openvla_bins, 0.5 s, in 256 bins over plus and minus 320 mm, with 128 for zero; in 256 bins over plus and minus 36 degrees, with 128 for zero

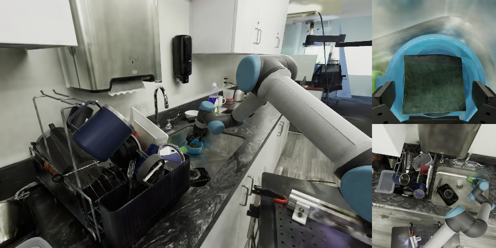R 56 119 1162, -21 76 62, 82 -21 54, 82. Camera 432, -1 -94 -35

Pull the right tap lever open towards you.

131 119 121 128 128 128 247
